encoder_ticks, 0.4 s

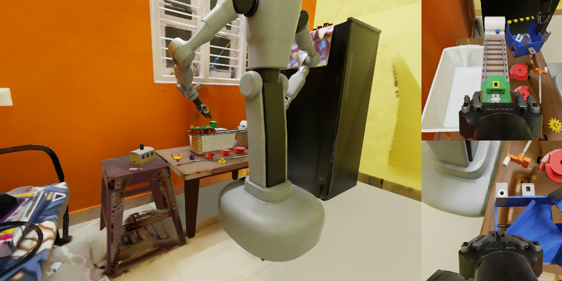R joints -48 33 -63 82 -11 -8 -22, 125 -296 74, -6 22 -97, 96 27 0, 4. L joints 46 -45 18 -79 -4 6 59, 394 126 260, -3 -62 -78, -100 3 1, 59. Camera -814 885 450, 81 -53 -25, -54 -84 1
1507,2429,1332,2976,1920,1959,1803,4,2574,1532,2251,1155,2005,2114,2720,59

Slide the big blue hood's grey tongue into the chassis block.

1508,2429,1332,2976,1920,1958,1802,0,2610,1547,2216,1157,1994,2056,2714,60
